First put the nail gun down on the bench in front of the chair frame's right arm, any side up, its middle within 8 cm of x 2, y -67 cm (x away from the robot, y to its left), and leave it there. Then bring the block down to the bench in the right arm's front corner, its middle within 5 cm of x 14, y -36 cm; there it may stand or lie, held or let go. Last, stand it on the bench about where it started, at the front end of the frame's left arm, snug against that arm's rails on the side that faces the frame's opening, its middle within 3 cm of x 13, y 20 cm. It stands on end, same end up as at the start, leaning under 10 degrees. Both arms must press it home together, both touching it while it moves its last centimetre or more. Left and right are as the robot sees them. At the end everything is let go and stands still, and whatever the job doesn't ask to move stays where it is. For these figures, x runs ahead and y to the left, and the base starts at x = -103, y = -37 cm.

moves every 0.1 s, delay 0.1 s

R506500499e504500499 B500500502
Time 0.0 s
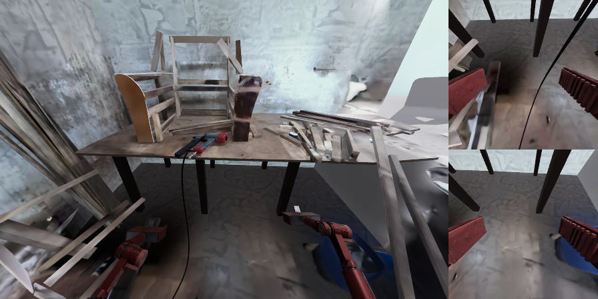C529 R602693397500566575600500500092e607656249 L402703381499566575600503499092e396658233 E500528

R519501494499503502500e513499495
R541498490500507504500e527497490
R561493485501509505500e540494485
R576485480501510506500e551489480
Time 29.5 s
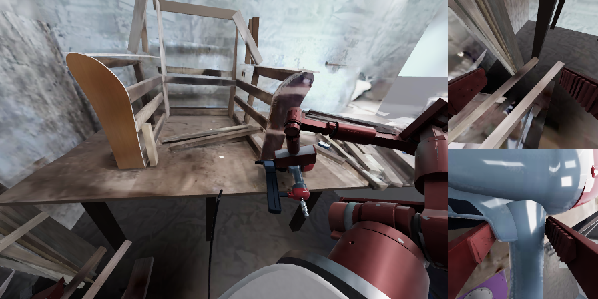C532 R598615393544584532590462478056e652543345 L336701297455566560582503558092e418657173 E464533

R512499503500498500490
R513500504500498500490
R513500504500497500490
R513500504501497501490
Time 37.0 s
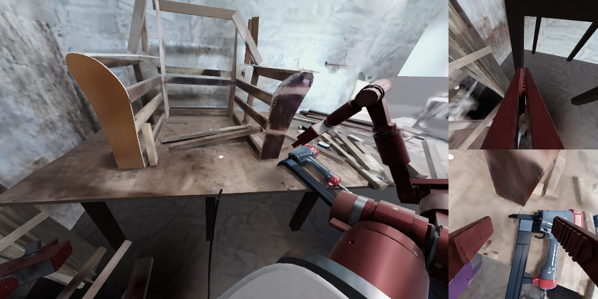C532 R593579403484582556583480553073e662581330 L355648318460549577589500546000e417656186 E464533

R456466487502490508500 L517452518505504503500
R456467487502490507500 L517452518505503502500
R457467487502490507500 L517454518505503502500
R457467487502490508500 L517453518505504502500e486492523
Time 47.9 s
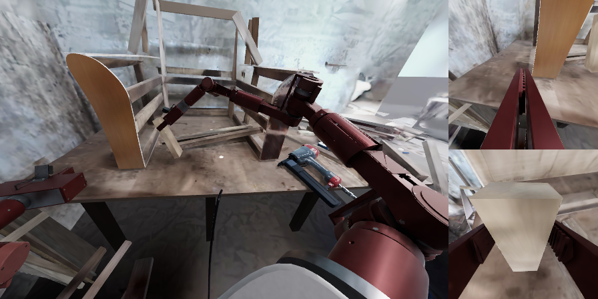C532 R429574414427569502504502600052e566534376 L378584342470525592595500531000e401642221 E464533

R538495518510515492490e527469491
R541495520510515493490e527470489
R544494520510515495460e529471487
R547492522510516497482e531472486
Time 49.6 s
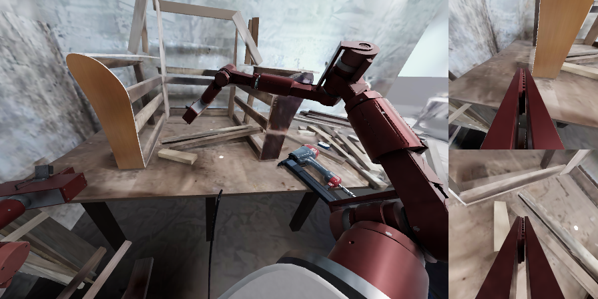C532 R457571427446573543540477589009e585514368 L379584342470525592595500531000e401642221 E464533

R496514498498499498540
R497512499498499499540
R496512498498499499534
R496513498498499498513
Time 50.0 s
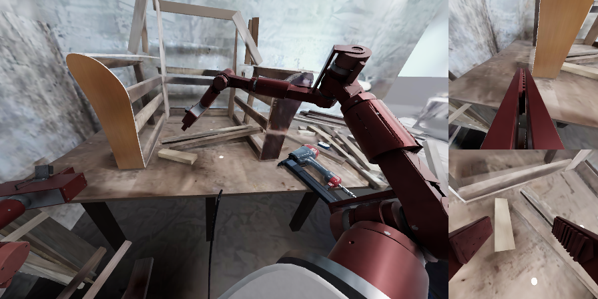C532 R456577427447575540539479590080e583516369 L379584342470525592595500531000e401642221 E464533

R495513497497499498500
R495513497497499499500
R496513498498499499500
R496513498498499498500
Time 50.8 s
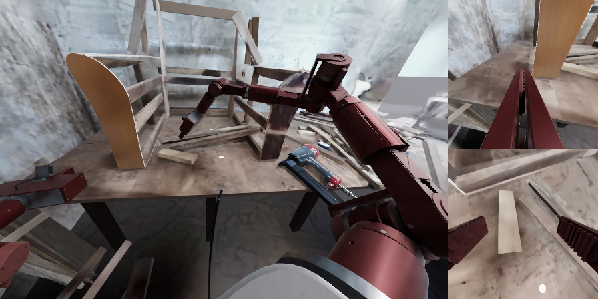C532 R452587426449579533535485592087e577521372 L379584342470525592595500531000e401642221 E464533

R495513497498499499500
R495513498497499498500
R495513498497499498500
R495514497498499499500
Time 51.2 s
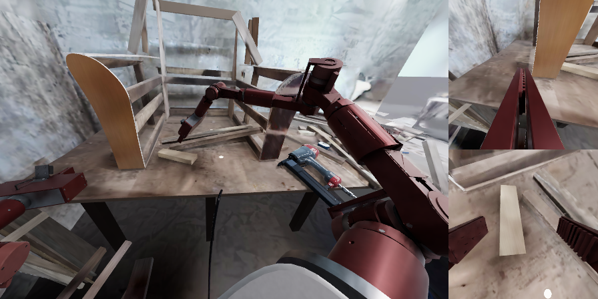C532 R450593425450582529534488593087e574524373 L379584342470525592595500531000e401642221 E464533

R497510498
R497509499498499499500
R497511498497499498500
R496513497498499499500
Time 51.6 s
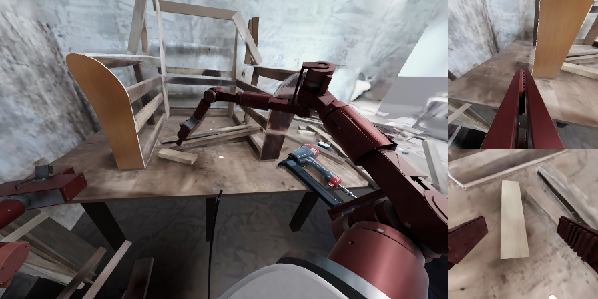C532 R449598424451583526532490594087e572526374 L379584342470525592595500531000e401642221 E464533

R496511498498499499500
R496510499
R496509498498499499500
R497508498
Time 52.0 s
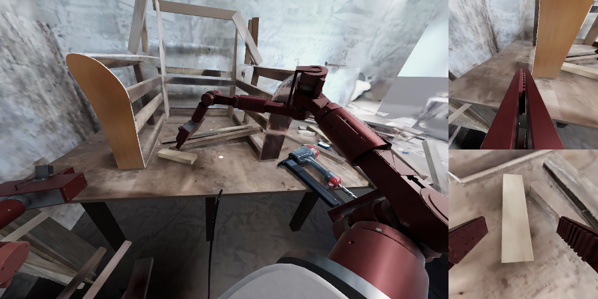C532 R447602423452585523531492595087e569529375 L379584342470525592595500531000e401642221 E464533

R498508499499499499500
R498507499
R498506498499500499500
R499503499
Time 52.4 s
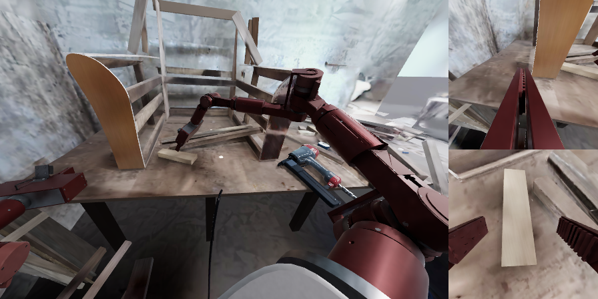C532 R446605423453586521530493595087e567531375 L379584342470525592595500531000e401642221 E464533

R499503499499499500500
R498504499
R498505500
R499504499499500499500
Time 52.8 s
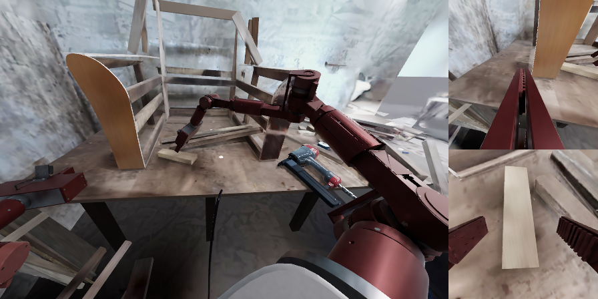C532 R446607423453586520530494595087e566532375 L379584342470525592595500531000e401642221 E464533

R499504499
R498503499
R499503499499499500500
R499504499
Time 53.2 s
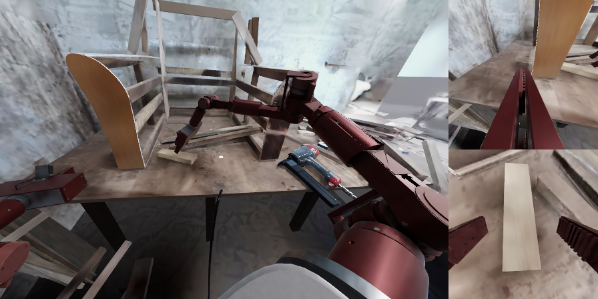C532 R445609422454587519529495595087e564533375 L379584342470525592595500531000e401642221 E464533

R498504499
R498504500499500499500
R499504500
R499504499
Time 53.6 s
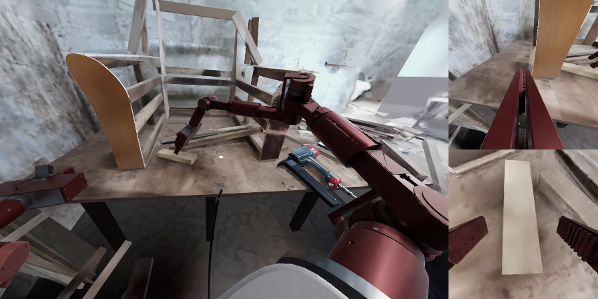C532 R445610422454587517529496596087e563534375 L379584342470525592595500531000e401642221 E464533

R499502499
hold
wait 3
R497506500499499500500
R495510501
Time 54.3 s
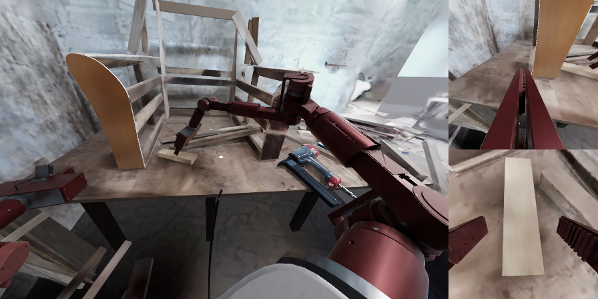C532 R444611422455588517529497596087e563534376 L379584342470525592595500531000e401642221 E464533

R494511501
R494510500
R495509500
R496508501
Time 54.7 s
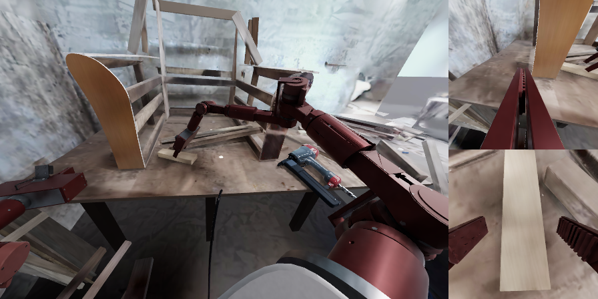C532 R442616422455588515528498596087e560537376 L379584342470525592595500531000e401642221 E464533

R497507501
R497506500
R497505500
R497505500
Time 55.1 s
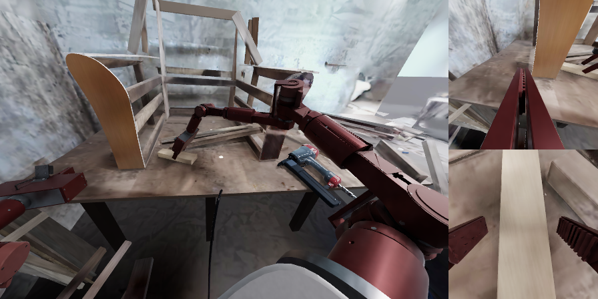C532 R441619422455588515528498596087e558539376 L379584342470525592595500531000e401642221 E464533

R497505501499499500500
R497504500
R499503500
R499503500
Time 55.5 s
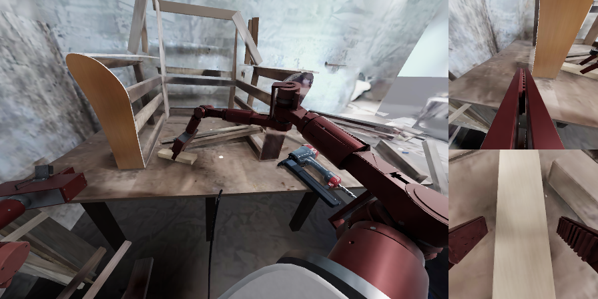C532 R439621423454588515528498596087e557541376 L379584342470525592595500531000e401642221 E464533

R498503500
R498503500
R498503500
R498504501
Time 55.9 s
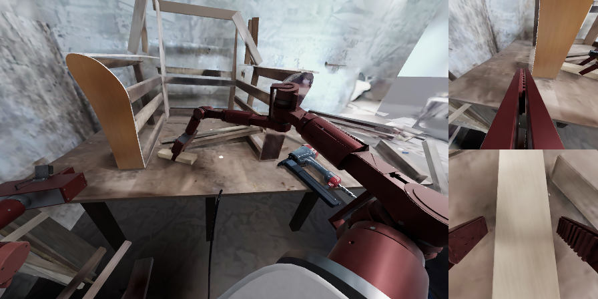C532 R439622423455588514528498596087e556541376 L379584342470525592595500531000e401642221 E464533

R498504500
R498503500
R498503500
R498503500
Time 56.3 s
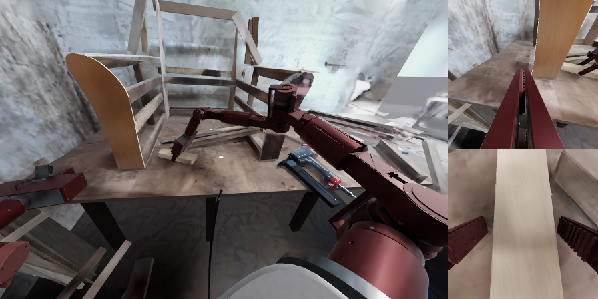C532 R438624423455588514528499596087e555542376 L379584342470525592595500531000e401642221 E464533

R498502500
hold
hold
hold
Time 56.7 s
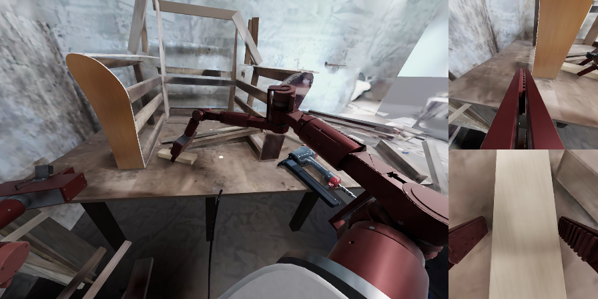C532 R438624423455588514528499596087e554543376 L379584342470525592595500531000e401642221 E464533

hold
R500500500500500500460
R500500500500500500460
R500500500500500500460
R500500500500500500460
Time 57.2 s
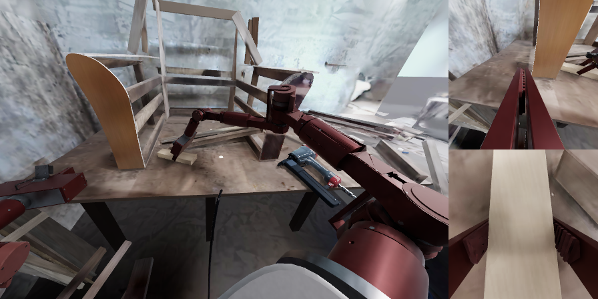C532 R438624423455588515528498596060e554543376 L379584342470525592595500531000e401642221 E464533

R500500500500500500460
R500500500500500500460
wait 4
R503490500
R506480498
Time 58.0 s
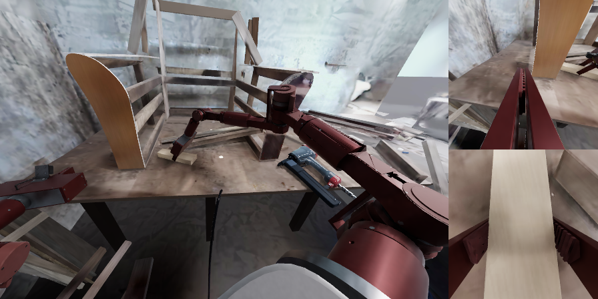C532 R438624423455588514527498596060e555542376 L379584342470525592595500531000e401642221 E464533

R506476499
R506476499
R504486499
R501496500
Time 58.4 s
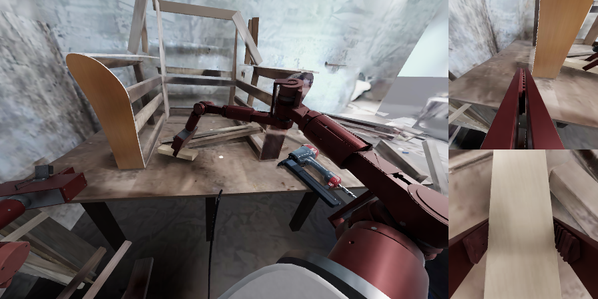C532 R440616422455588514527498596060e557538375 L379584342470525592595500531000e401642221 E464533

hold
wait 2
R503499500e504499501
R514497499501498500490e515495502
R529495498502495499490e530489503
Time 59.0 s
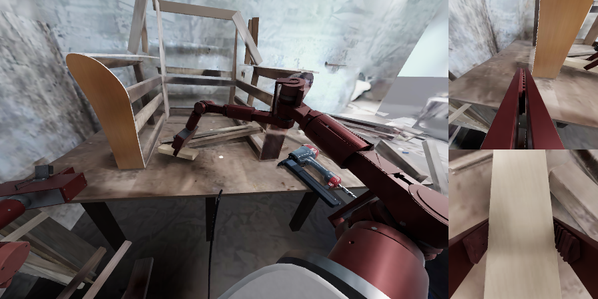C532 R441615421455588514526498596060e560537376 L379584342470525592595500531000e401642221 E464533

R542495495503494498490e542486502
R552498489503493498490e553485501
R559500482502492499490e561485497
R563503474500493499490e565488493
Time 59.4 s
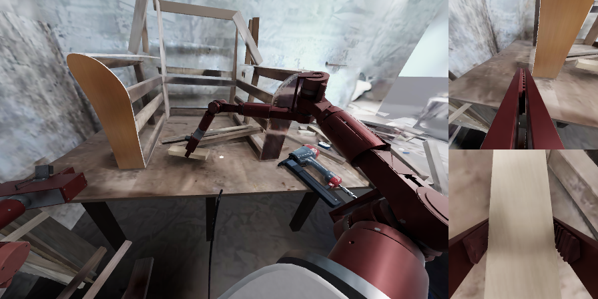C532 R460614417455589513516494598060e578532376 L379584342470525592595500531000e401642221 E464533

R563507466499492499490e565492489
R558507460499492501490e563495486
R550508458498493501490e556499484
R541508459497494501490e546502485
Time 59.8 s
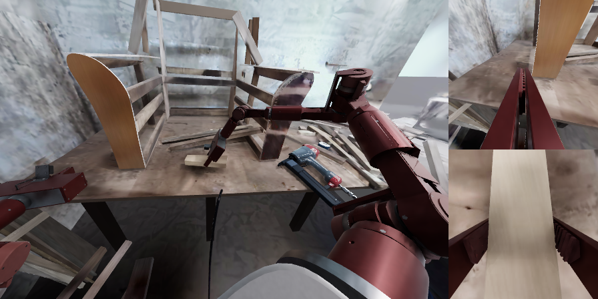C532 R486617402455589506505495600060e604528372 L379584342471525592595500530000e401642221 E464533

R529505467497496502490e535502487
R516503480498497501490e521502492
R506501492e507501497
hold
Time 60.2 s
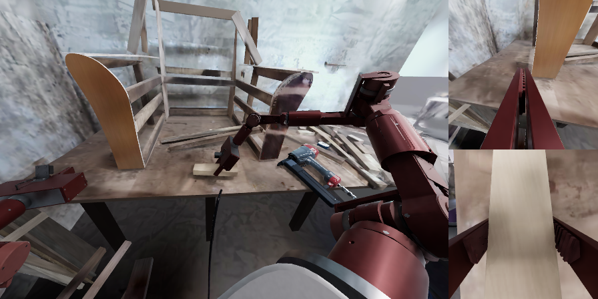C532 R496619390453588501499499600060e617529368 L379584342470525592595500530000e401642221 E464533

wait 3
R500503500
R500505500
R500506500
R499505500
